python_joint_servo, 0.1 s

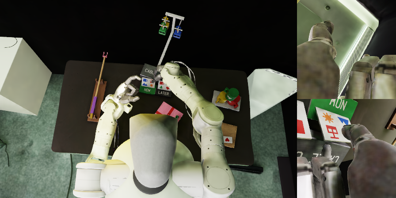R joints 74 -6 12 40 -74 27 -30, 578 5 85, -24 47 -85, -87 29 40, 32, tips -33 -76 200, -29 -114 200, -16 -76 100, 4 -80 92, 22 -87 79. L joints 12 -14 80 97 -78 27 33, 396 71 362, -23 -84 49, 96 -10 27, 74, tips -45 64 199, -44 151 197, -12 79 98, 5 80 91, 25 86 80. Camera 5 4 1310, 34 2 -94, 4 -100 -1
right.servo_j([1.290, -0.107, 0.216, 0.704, -1.296, 0.473, -0.527])
right.gripper.move(0.032)
right.move_thumb(-0.033, -0.076, 0.200)
right.move_index(-0.029, -0.114, 0.200)
right.move_middle(-0.016, -0.076, 0.100)
right.move_ring(0.004, -0.080, 0.092)
right.move_little(0.022, -0.087, 0.079)
left.servo_j([0.208, -0.250, 1.393, 1.701, -1.355, 0.471, 0.584])
left.gripper.move(0.074)
left.move_thumb(-0.045, 0.064, 0.199)
left.move_index(-0.044, 0.151, 0.197)
left.move_middle(-0.012, 0.079, 0.098)
left.move_ring(0.005, 0.080, 0.091)
left.move_little(0.025, 0.086, 0.080)

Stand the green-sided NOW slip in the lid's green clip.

right.servo_j([1.288, -0.097, 0.213, 0.691, -1.299, 0.470, -0.522])
right.gripper.move(0.026)
right.move_thumb(-0.032, -0.079, 0.199)
right.move_index(-0.028, -0.112, 0.199)
right.move_middle(-0.015, -0.076, 0.100)
left.gripper.move(0.076)
